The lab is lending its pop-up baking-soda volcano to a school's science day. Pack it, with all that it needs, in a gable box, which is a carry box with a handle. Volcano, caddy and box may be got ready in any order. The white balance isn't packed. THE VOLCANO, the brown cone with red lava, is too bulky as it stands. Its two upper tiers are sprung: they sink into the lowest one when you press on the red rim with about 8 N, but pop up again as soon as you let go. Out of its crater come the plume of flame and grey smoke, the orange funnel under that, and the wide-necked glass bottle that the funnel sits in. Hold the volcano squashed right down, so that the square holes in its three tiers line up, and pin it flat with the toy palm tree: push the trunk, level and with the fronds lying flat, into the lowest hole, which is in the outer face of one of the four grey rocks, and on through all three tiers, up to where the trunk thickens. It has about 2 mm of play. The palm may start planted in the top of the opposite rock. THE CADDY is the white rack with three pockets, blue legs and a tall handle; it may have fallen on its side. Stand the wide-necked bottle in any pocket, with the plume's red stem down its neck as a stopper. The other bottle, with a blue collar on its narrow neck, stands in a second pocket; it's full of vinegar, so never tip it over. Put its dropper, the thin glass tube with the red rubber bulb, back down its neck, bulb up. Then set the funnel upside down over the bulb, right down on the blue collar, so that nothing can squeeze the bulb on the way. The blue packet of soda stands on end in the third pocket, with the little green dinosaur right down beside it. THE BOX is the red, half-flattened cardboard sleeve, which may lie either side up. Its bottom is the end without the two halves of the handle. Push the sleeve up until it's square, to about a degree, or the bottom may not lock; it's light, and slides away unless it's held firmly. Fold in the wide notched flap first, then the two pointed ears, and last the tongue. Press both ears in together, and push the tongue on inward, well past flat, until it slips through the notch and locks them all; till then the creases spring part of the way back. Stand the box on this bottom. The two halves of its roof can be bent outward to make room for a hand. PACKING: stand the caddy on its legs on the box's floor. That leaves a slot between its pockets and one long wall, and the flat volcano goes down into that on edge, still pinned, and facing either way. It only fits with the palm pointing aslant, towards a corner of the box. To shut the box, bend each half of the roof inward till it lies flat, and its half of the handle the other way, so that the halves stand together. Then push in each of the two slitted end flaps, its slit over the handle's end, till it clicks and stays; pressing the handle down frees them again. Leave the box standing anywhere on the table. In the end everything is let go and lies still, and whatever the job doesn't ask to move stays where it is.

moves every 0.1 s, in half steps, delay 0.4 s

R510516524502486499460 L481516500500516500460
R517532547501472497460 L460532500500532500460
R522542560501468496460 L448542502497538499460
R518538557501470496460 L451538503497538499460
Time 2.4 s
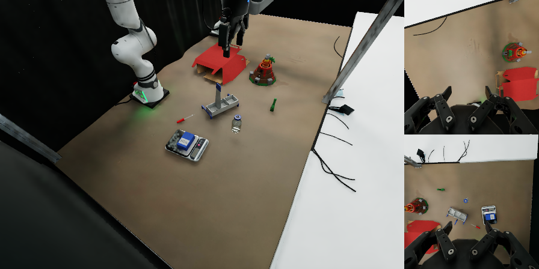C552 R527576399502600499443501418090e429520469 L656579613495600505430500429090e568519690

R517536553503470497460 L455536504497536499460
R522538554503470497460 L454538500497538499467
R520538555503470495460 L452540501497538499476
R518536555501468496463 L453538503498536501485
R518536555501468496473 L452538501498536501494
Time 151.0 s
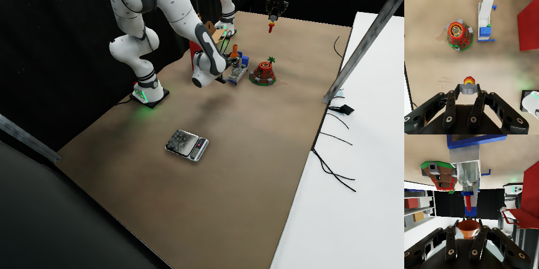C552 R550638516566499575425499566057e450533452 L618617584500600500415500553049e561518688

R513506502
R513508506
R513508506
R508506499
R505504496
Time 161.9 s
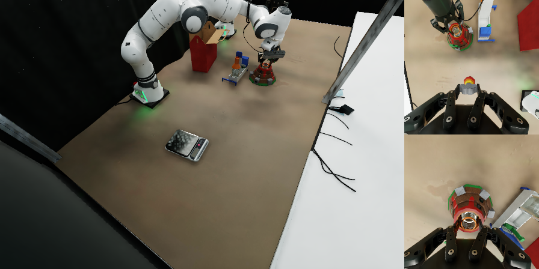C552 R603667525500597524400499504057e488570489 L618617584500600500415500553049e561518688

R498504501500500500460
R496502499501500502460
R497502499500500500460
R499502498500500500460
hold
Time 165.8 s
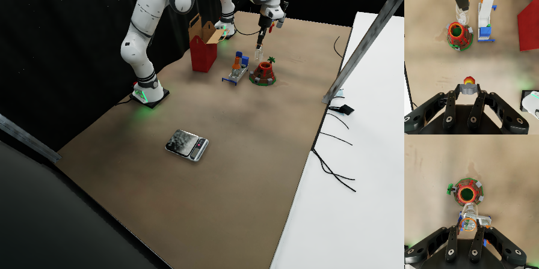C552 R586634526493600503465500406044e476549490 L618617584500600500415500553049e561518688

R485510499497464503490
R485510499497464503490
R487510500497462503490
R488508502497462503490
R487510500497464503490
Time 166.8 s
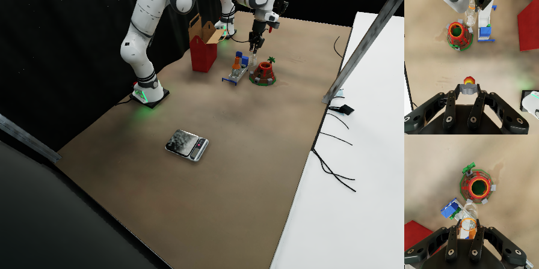C552 R578643527490599490535495407044e476549491 L618617584500600500415500553049e561518688

R489508499498468507490
R494502500499482503490
R496502499499484503490
R496500499499478503490
R492502501499478504490
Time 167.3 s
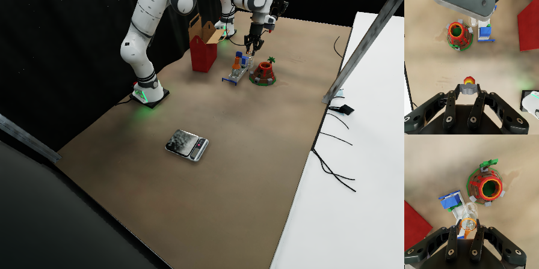C552 R574647527488598485564496423044e476550491 L618617584500600500415500553049e561518688

R492504501499478504490
R493504498499478504490
R493504498497478503490
R498498501498488501490
R500494500
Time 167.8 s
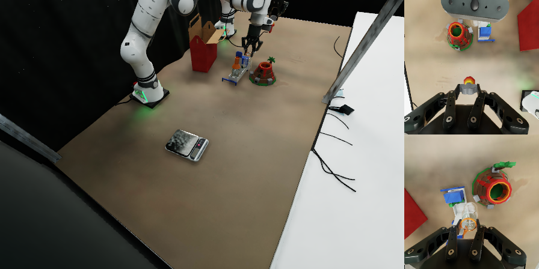C552 R572649527487597482578499437044e477550492 L618617584500600500415500553049e561518688

R502492499
R502494499
R503494501
R503494501
R500494500
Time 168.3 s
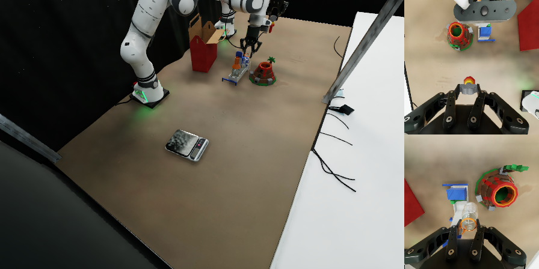C552 R571650527487597479585500447044e477550492 L618617584500600500415500553049e561518688

hold
hold
hold
hold
R494502502
R491502505
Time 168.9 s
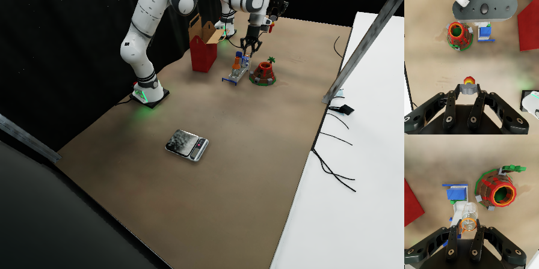C552 R571650527487597479585500447044e476550491 L618617584500600500415500553049e561518688

R489504506
R489502506
R489504506
R489504506
R489504506
R489504506
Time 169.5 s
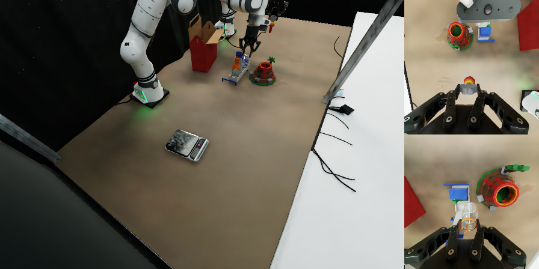C552 R569650528487597479585500447044e476549491 L618617584500600500415500553049e561518688

R489502506
R489502506
R489504506
R489504506
R489504506
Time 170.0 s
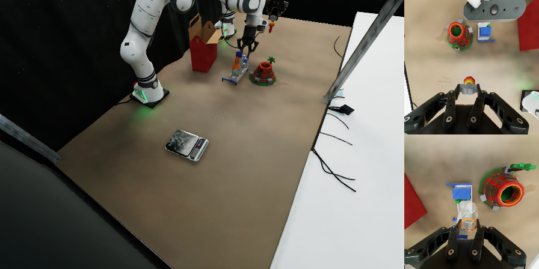C552 R566651529487597479585500447044e474547491 L618617584500600500415500553049e561518688

R489504506
R489504506
R488504502
R487504500
R487504500
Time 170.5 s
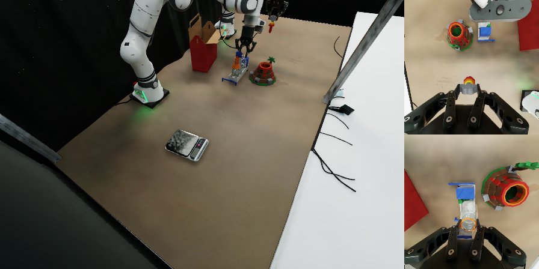C552 R563652530487597479585500447044e473546491 L618617584500600500415500553049e561518688

R492508502
R494510502
R498512501
R500512500
R503514501
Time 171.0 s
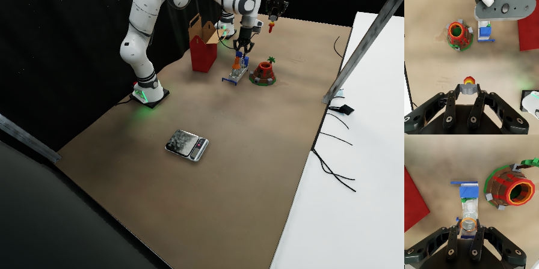C552 R560653531487597479585500447044e471544491 L618617584500600500415500553049e561518688

R504516501
R504512499
R502510499
R502510499
R503512501
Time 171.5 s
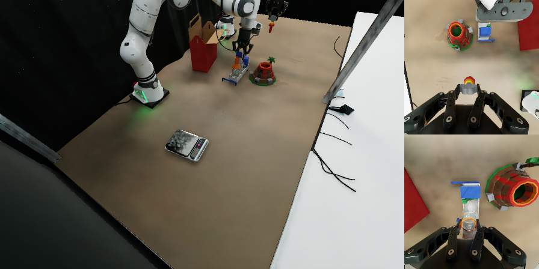C552 R560656531487597479585500447044e472544491 L618617584500600500415500553049e561518688

R504516501
R504516501
R502514499
R502514499
R502520499
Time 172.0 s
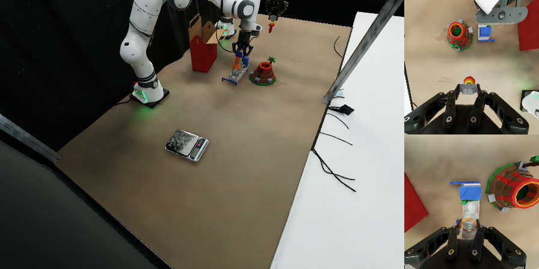C552 R560658531487597479585500447044e472545491 L618617584500600500415500553049e561518688

R502522499
R500500500
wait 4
R503506501
R504510501
R505512503
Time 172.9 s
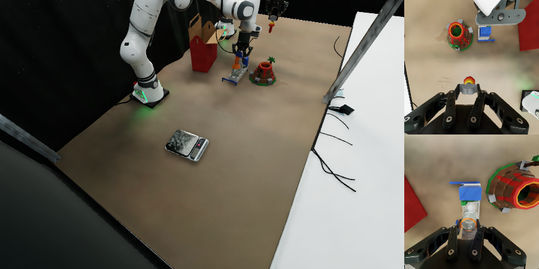C552 R560659531487597479585500447044e473546491 L618617584500600500415500553049e561518688

R504510501
R504508501
R503508501
R503506501
hold
hold
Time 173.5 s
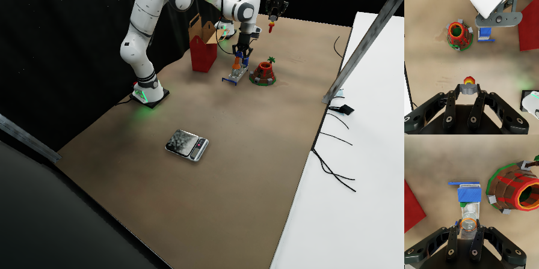C552 R560661531487597479585500447044e473546491 L618617584500600500415500553049e561518688

hold
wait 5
R500500500500500500514
R500500500500500500512
R500500500500500500512
R500500500500500500506
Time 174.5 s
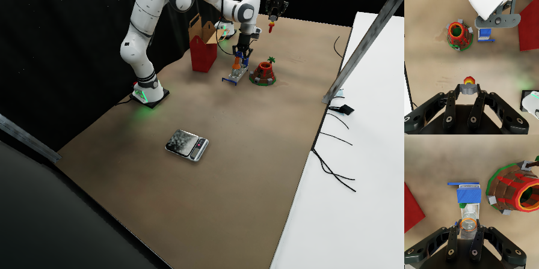C552 R560662531487597479585500447044e474547491 L618617584500600500415500553049e561518688

hold
hold
hold
hold
hold
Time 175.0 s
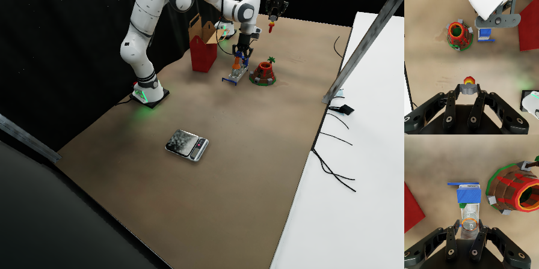C552 R560662531487597479585500447056e474547492 L618617584500600500415500553049e561518688

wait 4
R503472503
R507442508
R502446508
R506470500500512500464
R517492493499524496464
R531492486500530494467
R529492486499534492477
R528500483498536492487
R531504484498536492500
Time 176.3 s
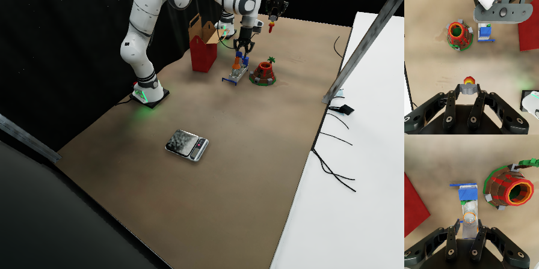C552 R562653532487597479581498441048e472545492 L618617584500600500415500553049e561518688

R531500484499536492500
R526496483499536492500
R519496479499536492500
R517498480498536492500
R510498478498536492500
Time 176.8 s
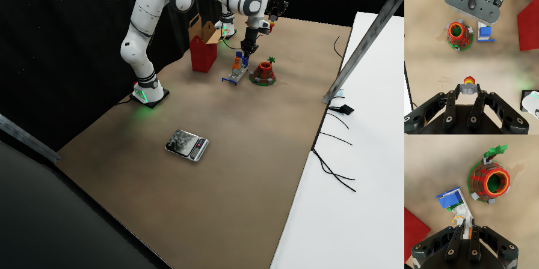C552 R570653527488598481557491418020e474548491 L618617584500600500415500553049e561518688

R505494477499536492500
R495492472500536494500
R490492468500538494500
R488492468499538492500 L479506481
R486492471499536492500 L459512463
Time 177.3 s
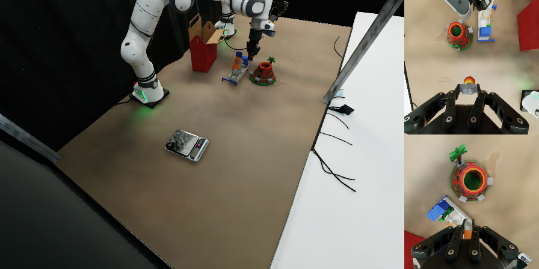C552 R575652520490598483525486404020e475548490 L618617584500600500415500553049e561518688

R484492469500536494500 L446516448
R486492469502536493500 L453516452
R488494468500536494500 L459512457
R486492469500536494500 L456514455
R486492471500536494500 L453514452
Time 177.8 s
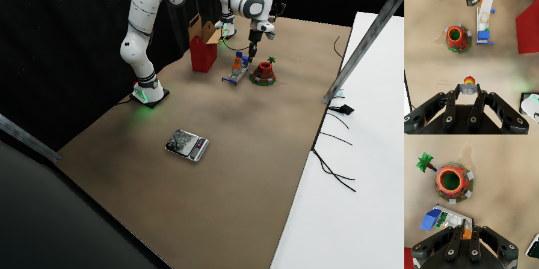C552 R572650512491598485489484402020e470542488 L611619579500600500415500553049e562519686

R488492468499538492500 L456516453
R486492469500538494500 L456514453
R486492471500536494500 L454514454
R488492468502536493500 L454514454
R488494468502536493500 L456514453
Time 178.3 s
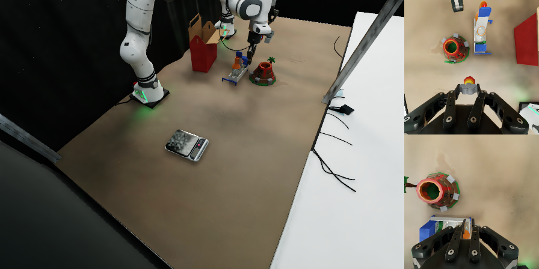C552 R569648503492599488455485412020e465537486 L599623567499600500415499553049e564521679

R486494469501536496500 L456514453
R486492471501536496500 L456514453
R488492470501538496500 L454514454
R486492469503538495500 L454514454
R488492468501536496500 L454514454
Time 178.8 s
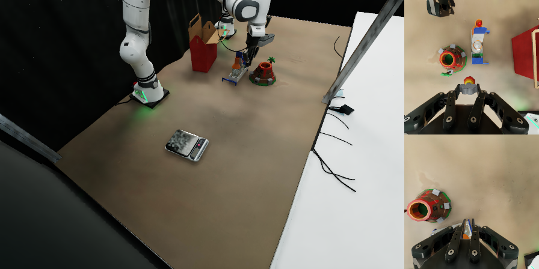C552 R566646494494599490426489433020e460533484 L586626555499600500415500553049e566524671

R488492470500536494500 L454514454
R488492470501536496500 L456514453
R486492471503538495500 L456512453
R488492468503538495500 L460512460
R486492469501536496500 L466510465
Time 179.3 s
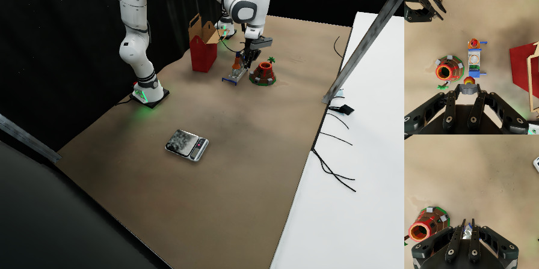C552 R563644486494600492407492464020e455530482 L573630544499600500415500553049e567529661

R486492471501536497500 L477506476
R489492472503536495500 L486504483
R491492471503536495500 L496502493
R486494471501534497500
R489494472501532497500
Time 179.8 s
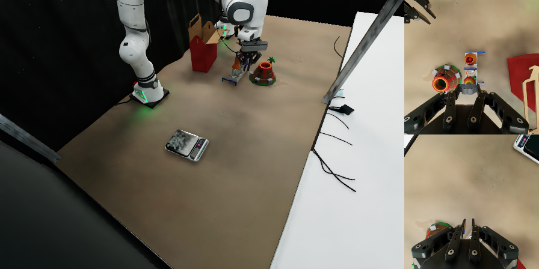C552 R560642477496600495400496498020e451527481 L562633533500600500415500553049e566535652

R490492474503532497500
R488492475503532497500
R490492474502530499500
R494496487502516499500
R494496489502514499500
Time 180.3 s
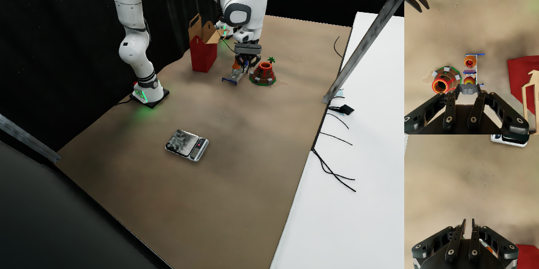C552 R557640469498600497405499531020e448526479 L561634532500600500415500553049e566537650

R494496487501520497500
R492496482501520497500
R496498493502510499500
R496498495502508499500
R497496490500512500500
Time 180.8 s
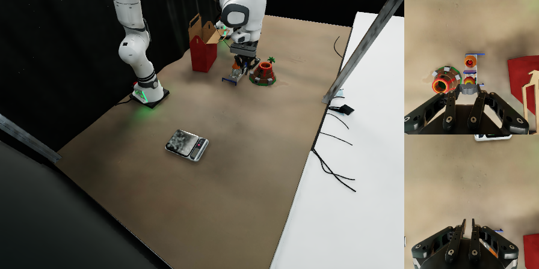C552 R555639464498600499414499551020e446525478 L561634532500600500415500553049e566537650

R496494487500516500500
R494494487502516499500
R496496493502510499500
R497498497
hold
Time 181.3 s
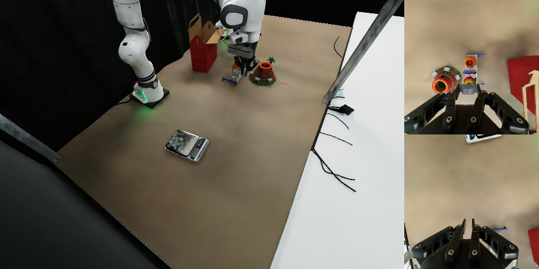C552 R554638460499600499421499562020e445524478 L561634532500600500415500553049e566537650

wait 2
L497514499498498501490
L494530496
L494542496
L499540498
L502518499
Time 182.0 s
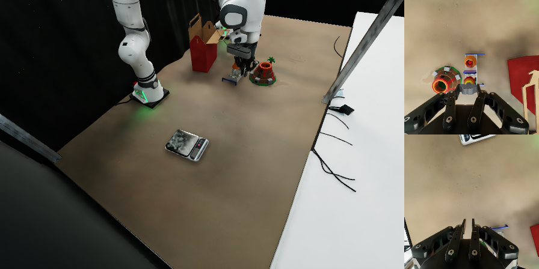C552 R554638459499600500425499566020e444524478 L561634532500600500415500553049e566537650

L500514500
L500518500
L500524500
L502516499
L500508500
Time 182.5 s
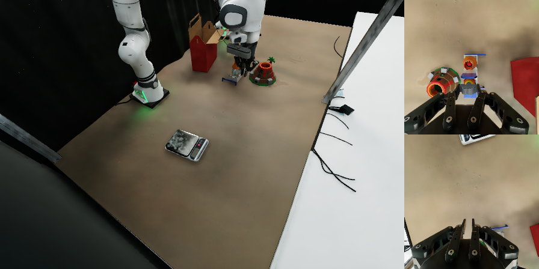C552 R554638459499600500425499566020e444524478 L561642531500600500415500552049e567539648

L500508500
L500514500
L500516500
L500516500
L500508500
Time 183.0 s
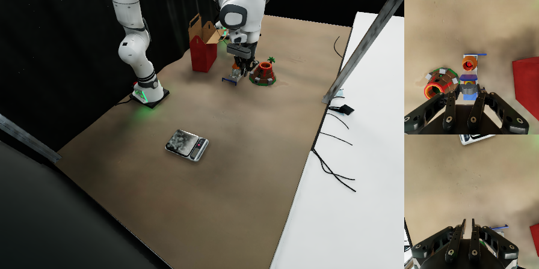C552 R554638459499600500425499566020e444524478 L561646531500600500415500552049e567540647

hold
hold
hold
hold
hold
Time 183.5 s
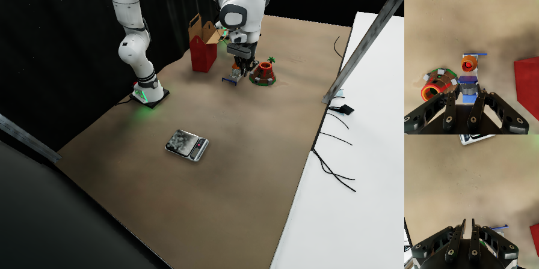C552 R554638459499600500425499566020e444524478 L560649531500600500415500552049e567541646

L500500500500500500516
L500500500500500500516
L500500500500500500516
L500500500500500500510
hold
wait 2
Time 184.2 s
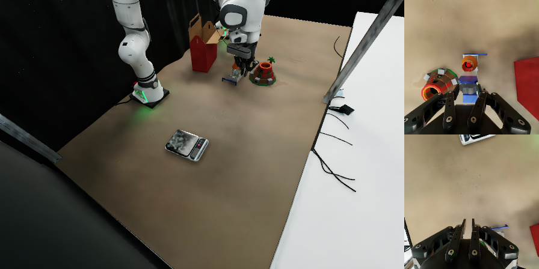C552 R554638459499600500425499566020e444524478 L561649531500600499415500552058e567540646

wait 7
L498468501
L498436501
L499420503500498500460
L499434503500496500460
L497464499501480502462
L496474495503466501472
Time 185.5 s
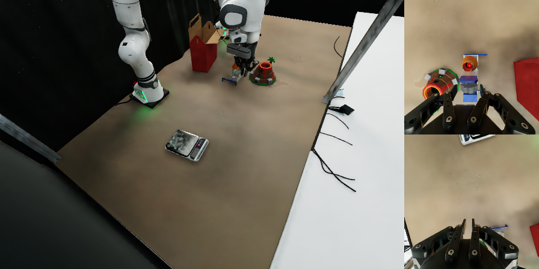C552 R554638459499600500425499566020e444524478 L561645531500600499415500552064e567540647

L494476496502462499481
L494478494502462499491
L494482494501464502500
L498482492501464502500
L496482493500462500500
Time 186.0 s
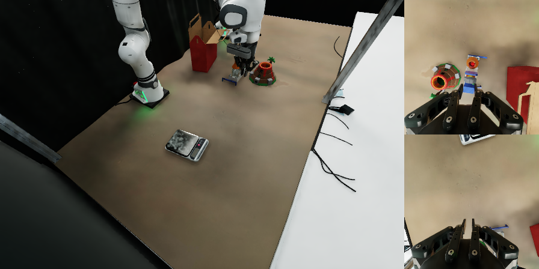C552 R554638459499600500425499566020e444524478 L560632531500600499407501536029e565537650

L494484494502462499500
L494482494503464501500
L496484493501462502500
L496490493500462500500
L494496496502464499500
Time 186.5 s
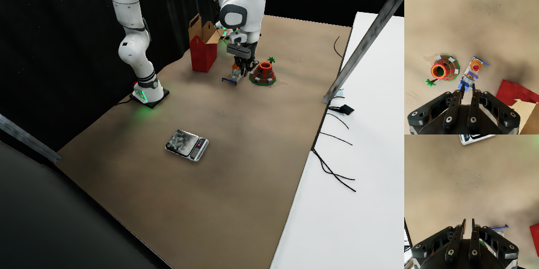C552 R554638459499600500425499566020e444524478 L559627529500600499400500501024e563537649

L494506494503464501500
L498512492501462502500
L498518494500464500500
L496516493500464500500
L494518494500464500500
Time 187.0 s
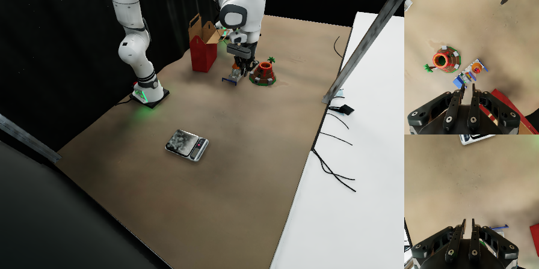C552 R554638459499600500425499566020e444524478 L558624527500600500406500466024e561538648

L495518491500466500500
L496510495500482500500
L497506497501484502500
L499508496499474503500
L499512496500478500500
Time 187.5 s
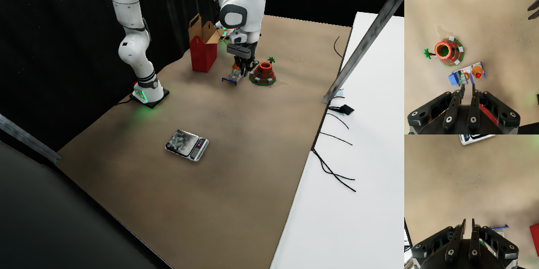C552 R554638459499600500425499566020e444524478 L557629526500600500424500436024e560540645

L496514495500480500500
L496512495500474500500
L500510494500476500500
L497506497500490500500
hold
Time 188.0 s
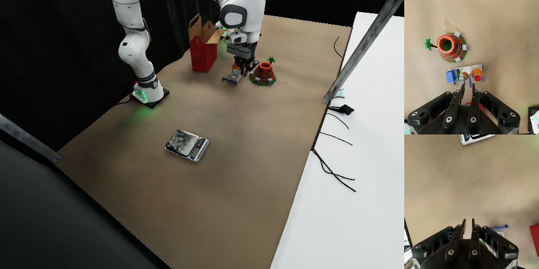C552 R554638459499600500425499566020e444524478 L556631525500600500438500422024e559542644

hold
hold
hold
hold
L503514501
